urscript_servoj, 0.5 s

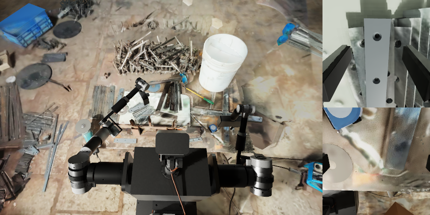R joints 121 -74 -85 -105 15 136 -2, 400 -412 130, 1 0 -100, 1 -100 0, 82. L joints -136 -92 137 -61 -30 93 19, 649 197 80, 6 -3 -100, -87 -49 -4, 44. Camera -158 24 1364, 51 2 -86, 2 -100 -1
servoj([2.1046, -1.3002, -1.4760, -1.8245, 0.2653, 2.3656, -0.0419]) # right
rq_move(1) # right
servoj([-2.3802, -1.6119, 2.3920, -1.0672, -0.5248, 1.6233, 0.3360]) # left
rq_move(119) # left

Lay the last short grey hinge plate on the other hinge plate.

servoj([-2.3637, -1.6292, 2.3981, -0.9770, -0.5146, 1.5485, 0.3774]) # left
rq_move(124) # left
